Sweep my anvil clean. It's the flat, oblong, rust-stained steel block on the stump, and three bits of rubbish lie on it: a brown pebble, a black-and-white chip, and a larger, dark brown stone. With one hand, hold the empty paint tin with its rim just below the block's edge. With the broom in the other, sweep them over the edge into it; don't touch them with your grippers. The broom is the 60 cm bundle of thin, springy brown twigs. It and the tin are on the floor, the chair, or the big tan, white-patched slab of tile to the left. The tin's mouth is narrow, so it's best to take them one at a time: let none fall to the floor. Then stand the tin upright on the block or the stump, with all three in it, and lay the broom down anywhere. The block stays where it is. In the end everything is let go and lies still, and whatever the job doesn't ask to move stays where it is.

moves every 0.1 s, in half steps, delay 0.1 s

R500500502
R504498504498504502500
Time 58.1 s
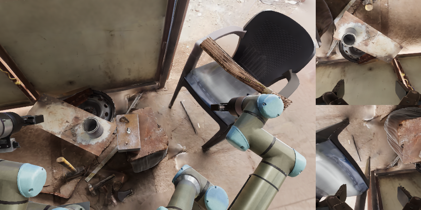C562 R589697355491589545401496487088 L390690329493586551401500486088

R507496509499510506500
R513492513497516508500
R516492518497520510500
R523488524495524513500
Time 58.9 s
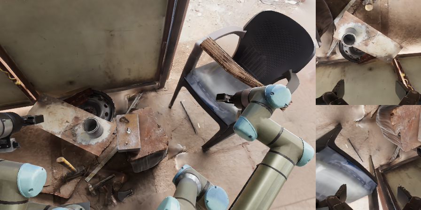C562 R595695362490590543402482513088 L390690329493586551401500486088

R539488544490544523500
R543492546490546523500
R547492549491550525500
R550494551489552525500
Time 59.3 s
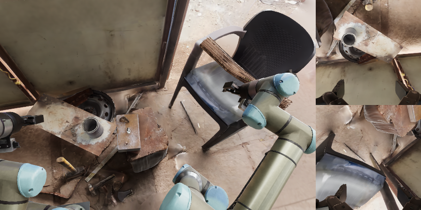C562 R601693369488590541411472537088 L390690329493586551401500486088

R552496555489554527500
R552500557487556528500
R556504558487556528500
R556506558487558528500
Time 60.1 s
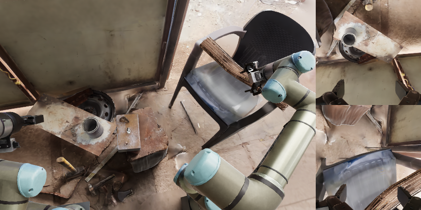C562 R622694390485592536474461588088 L390690329493586551401500486088

R558522556484556524500
R558524554484556524500
R556528552486554522500
R554530551486554522500
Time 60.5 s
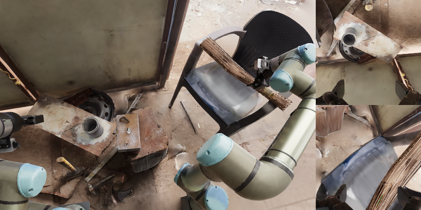C562 R632698400483593533513469594088 L390690329493586551401500486088

R551530549486552522500
R549530547486548520500
R547532541488544517500
R542532538488542515500
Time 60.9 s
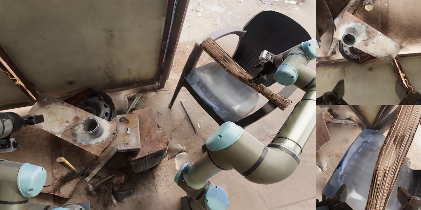C562 R641703409481593531545480587088 L390690329493586551401500486088

R540530534490538515500
R536528532489534513500
R531526527491530511500
R524522522493526509500
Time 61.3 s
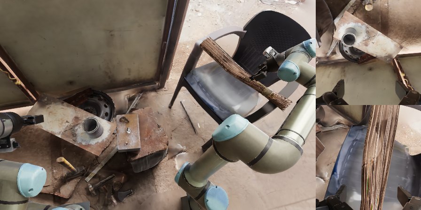C562 R647707414480593529564490576088 L390690329493586551401500486088

R520520516495520507500
R515514512496514504500
R509508509498508504500
R505504506
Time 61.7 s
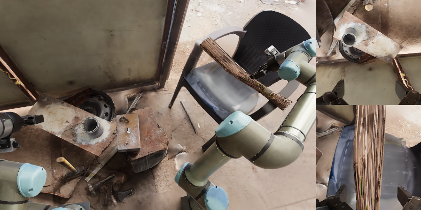C562 R651711418480594528574496567088 L390690329493586551401500486088

hold
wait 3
L503506510
L510528533496498498500
L519560568491498495500
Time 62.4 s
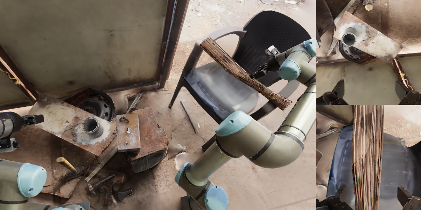C562 R652711418479594529575497566088 L390691330493586550401500486088

L529598600485496492500
L535632621481494490500
L538668629477492488500
L538700627474492487500
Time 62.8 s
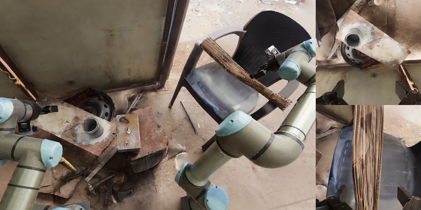C562 R652711418479594529575496566088 L395709348496591542402504483088

L536728613474492487500
L534746593472490487500
L531754567472488487500
L527750541472488487500
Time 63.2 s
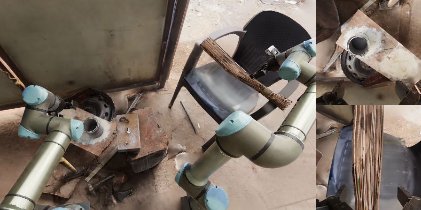C562 R652711418479594529575496566088 L402750367502596527403509476088

L520736516475488489500
L515712494477490490500
L510678483481492492500
L508634479485494494500
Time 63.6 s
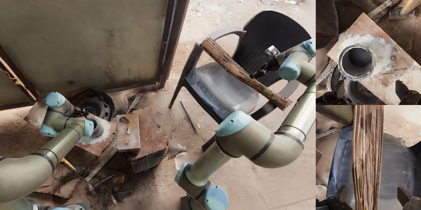C562 R652711418479594529575496566088 L405787371507599513406511469088

L504582483492496497500
L501536492
L500510496
hold
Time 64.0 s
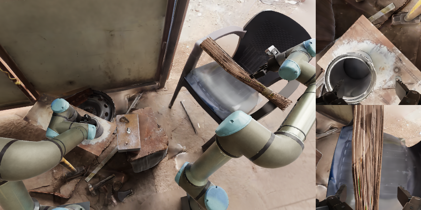C562 R652711418479594529575496566088 L406805368509599507407511465088

hold
hold
R500512496 L498510500500500502473
R499524494498500502500 L496518500498498502473
R497530492 L496524500498498504473
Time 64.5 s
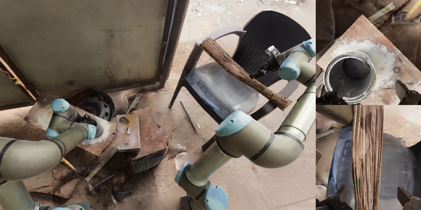C562 R652712418479593529575496566088 L406805368509599507407511465087

R499526494 L498524500498500502489
R499530494 L498522502
R501526494 L498524500498500502500
R501522494498500500500 L498520500
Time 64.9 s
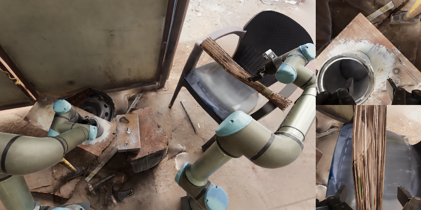C562 R651718417478594528575498566088 L406810368507600506407509465060

R502520496 L498518500
R500514496 L500510502
R500516498 L500512502500500500485
R500514498 L500512500500500500485
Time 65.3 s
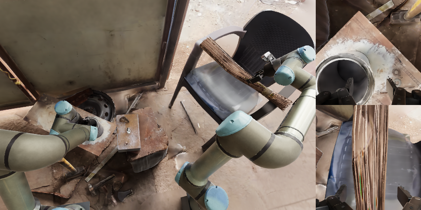C562 R652721417478594527575498566088 L405813368506600506407508465060

R502516498 L502514502500500500485
R502516498 L502512502
R502516498 L502512500
R502514498 L500508502
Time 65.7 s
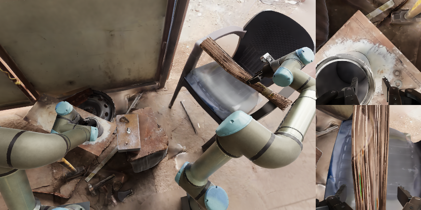C562 R651724417478594527575498566088 L405815368506600506407508465045

R502514496 L500508502
R502510498 L500508500
R502510498 L500506502
R502508498 L500506502
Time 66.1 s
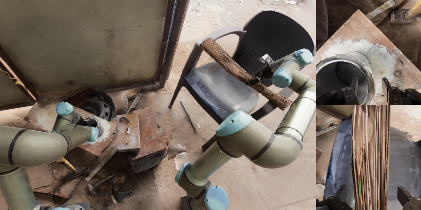C562 R652725417478594527575498566088 L405817368506600506407508465045

R502510498 L502506502
R502510498 L502506502
R502508498 L502504502
R502508496 L500504502
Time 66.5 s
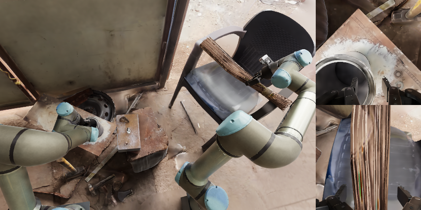C562 R652727417478594527575498566088 L406818368506600506407508465045

R502508496
R502508498 L500504502
R502506498 L500504502
R502506498 L500506502
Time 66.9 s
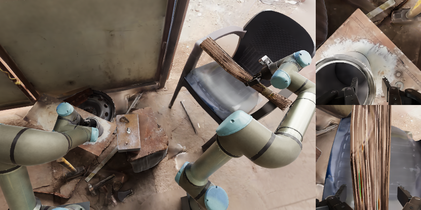C562 R652728416478594527575498566088 L406818368506600506407508465045

R500508498 L500504502
R500508498 L500504502
R502508498 L500504502
R502506498
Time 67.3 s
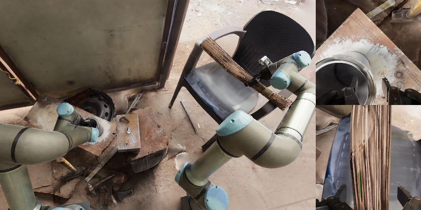C562 R652729416478594527575498566088 L406819368506600506407508465045

R502504498500500502460 L500502502500500500460
R500504498500500500460 L500500502500500500460
R500504498500500500460 L500500502500500500460
R500502498500500500460 L500500500500500500472
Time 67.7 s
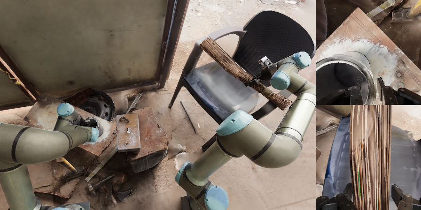C562 R652729416478594527575499566064 L406819368506600506407508465022

R500498498500500500460 L500500500500500500485
R500498498500500500460 L500500500500500500485
R500498500500500500460 L500500500500500500485
R500498500500500500460
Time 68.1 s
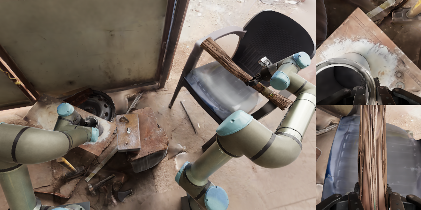C562 R652730416478594527575499566043 L406819368506600506407508465015

R500498500500500500460
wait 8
R500476500 L507480489
R500452500 L514460480
R478424484498492496490 L535438450498498502490
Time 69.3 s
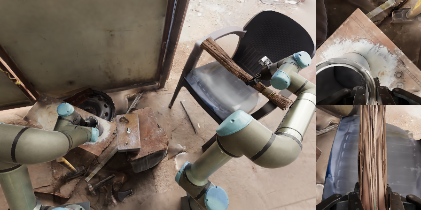C562 R652729416478594527575499566043 L406819368506600505407508465015

R458418466497484494490 L551432430496496504490
R432418445497472488490 L563426411496494504490
R425426438497468488490 L563426411496494504490
R416432432495466487490 L561426409496494504490
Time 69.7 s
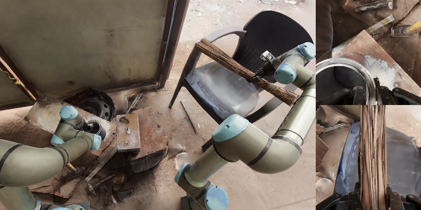C562 R644713409479595523567497574043 L415806355504600503408505462015

R418436432493468487490 L561428411496494504490
R418438432495468487490 L561428413496494504490
R419438434495468487490 L561430413496494504490
R434450447497474490490 L549442428496496502490
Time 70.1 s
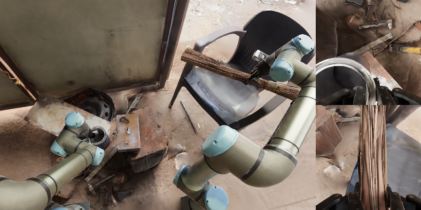C562 R629701397484597516550495586043 L426793338501600501409501458015

R449460459497480490490 L538456444
R476480478498490496490 L519478472
R487492491498494498490 L509490487
hold
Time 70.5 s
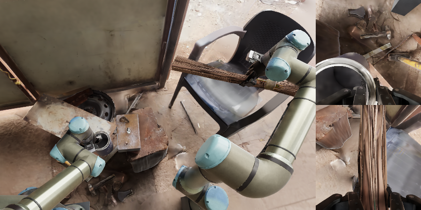C562 R621694390487598512540494592043 L432786330500600500410500457015

hold
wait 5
R489506495500498500490
R460522484498492496490
R420546466495482492490
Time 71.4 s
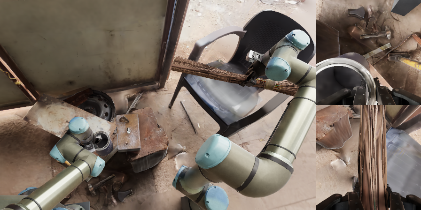C562 R620695390487598512539494592043 L432786330500600500410500457015

R386568446495472488490
R363588424495464487490
R353604403492460485490
R355614387492458483490
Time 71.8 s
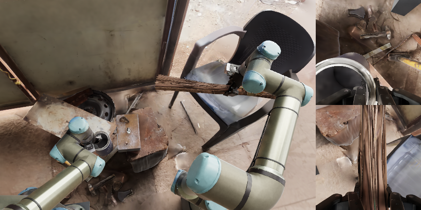C562 R600708380492599506521496598043 L432786330500600500410500457015

R370616377494460483490
R390614375496462482490
R414600387496466484490
R438582408497474488490
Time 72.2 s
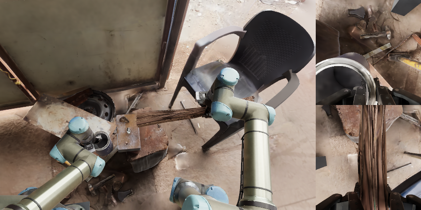C562 R577729359502600502496499600043 L432786330500600500410500457015

R463552440497484492490
R485524471500492496490
R497504492
hold
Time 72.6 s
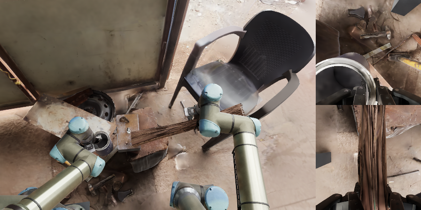C562 R570738349506600501486500599043 L432786330500600500410500457015

hold
hold
L521520492500498502490
L556558476
L571574466
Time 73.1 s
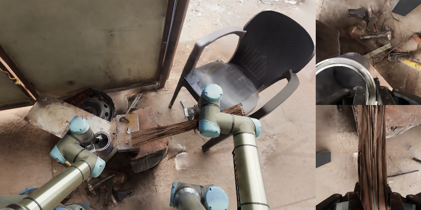C562 R570738349506600501486500599043 L434788329500600500410500457015

L546550477
L513514493
hold
hold
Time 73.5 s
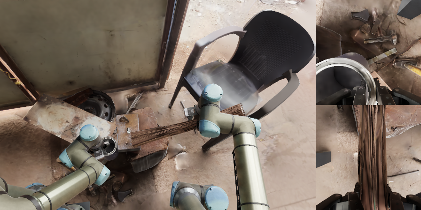C562 R570738349506600501486500599043 L441795325499600500410499456015

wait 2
R500512500
R500524500
R500532500
R500534502
R500534502
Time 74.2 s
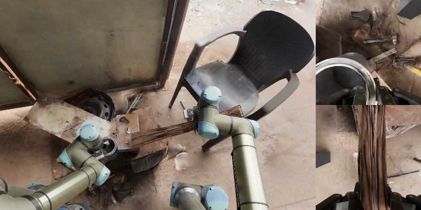C562 R570741348506600501486500599043 L441795325499600500410499456015

R500534502
R500524500
R494520499
R486520499
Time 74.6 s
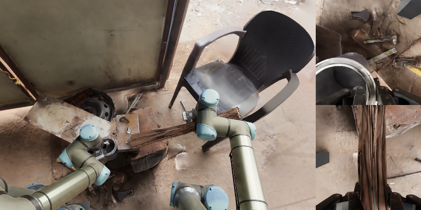C562 R570747348506600501486500599043 L441795325499600500410499456015

R478526498
R484518500
R482508498
R476500499
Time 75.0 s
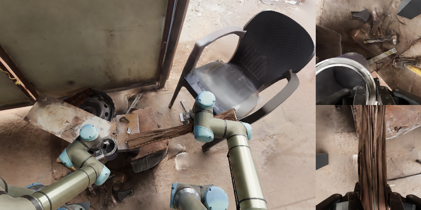C562 R567750348506600501486500599043 L441795325499600500410499456015

R467500495
R465500496
R472500497
R470500497
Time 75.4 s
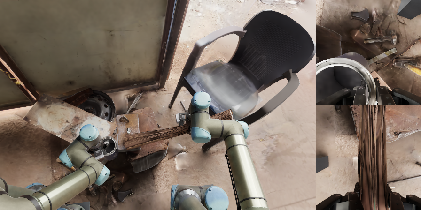C562 R562750347506600501486500599043 L441795325499600500410499456015

R470500497
R466500498
R468500497
R470500499
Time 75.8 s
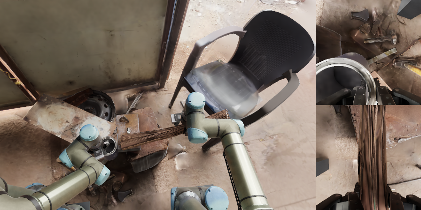C562 R556750346506600501486500599043 L441795325499600500410499456015

R470500497
R470498497
R468498497
R466500498
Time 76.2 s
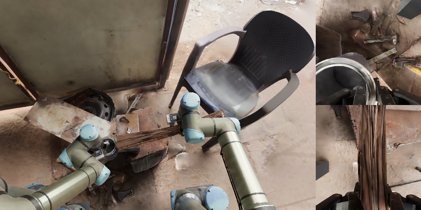C562 R552750346506600501486500599043 L441795325499600500410499456015

R470500497
R470500497
R470498497
R466500498
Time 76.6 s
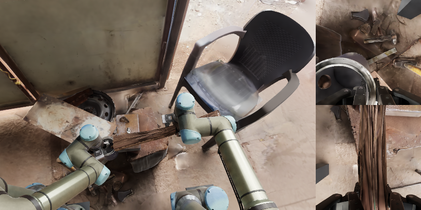C562 R546750345506600501486500599043 L441795325499600500410499456015

R472500499
R496478504
R519456510
R554436531
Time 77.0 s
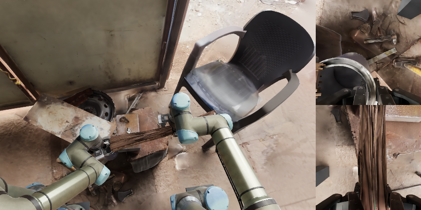C562 R542750344506600501486500599043 L441795325499600500410499456015

R575434546
R595432558
R595432558
R594432556
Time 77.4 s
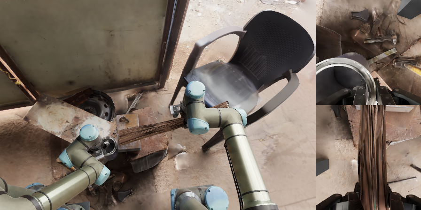C562 R556737352506600501486500599043 L441795325499600500410499456015

R593434559
R575446546
R558458538
R528480519
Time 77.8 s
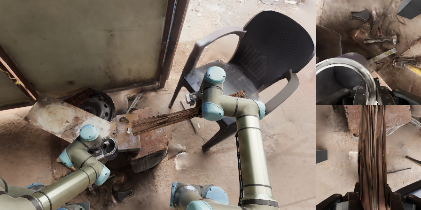C562 R572726362506600501486500599043 L441795325499600500410499456015

R513492511
hold
hold
L500498538
L490498612
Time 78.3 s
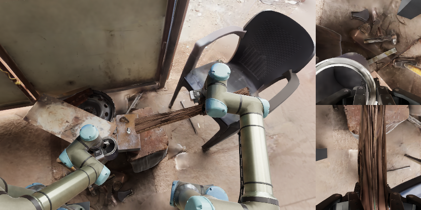C562 R574724363506600501486500599043 L441795326499600500410499456015

L481502641
L482504594
L491504533
L489504572
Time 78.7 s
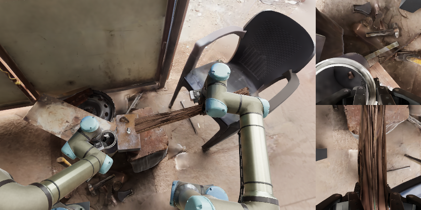C562 R574724363506600501486500599043 L439795340499600500410500456015

L499502494
hold
hold
hold
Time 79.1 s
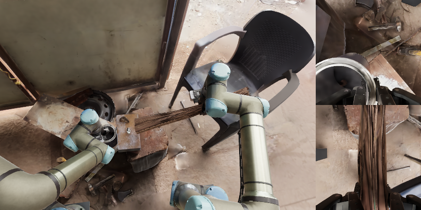C562 R574724363506600501486500599043 L439795344499600500410499456015

hold
R498510502
R498522504
R497532506
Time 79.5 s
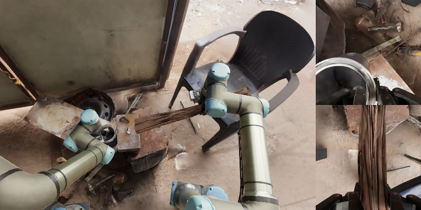C562 R574725364506600501486500599043 L439795344499600500410499456015

R497534506
R498522504
R498522502
R498524504
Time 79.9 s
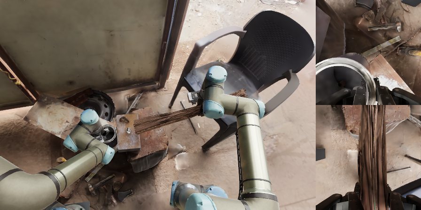C562 R574730365506600501485500599043 L439795344499600500410499456015

R498534504
R498534504
R498532504
R497532506
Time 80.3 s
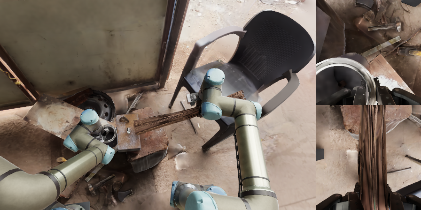C562 R574735365506600501485500599043 L439795344499600500410499456015

R498530504
R498530502
R500532500
R500534502
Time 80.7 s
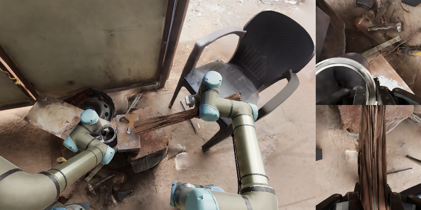C562 R573741366506600501485500599043 L439795344499600500410499456015

R500534500
R498532500
R496532498
R496534500
